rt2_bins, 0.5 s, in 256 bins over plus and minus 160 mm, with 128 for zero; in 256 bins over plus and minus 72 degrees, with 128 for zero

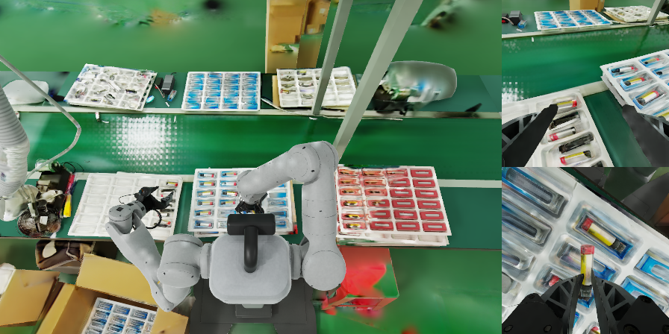R 278 2 110, 1 0 -100, -52 86 -1, 14. L 355 395 148, 73 -34 -59, -38 -92 6, 82. Camera -145 -16 1280, 48 2 -88, 1 -100 -2

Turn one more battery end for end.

0 128 128 128 128 128 226 226 128 128 128 128 128 128 0
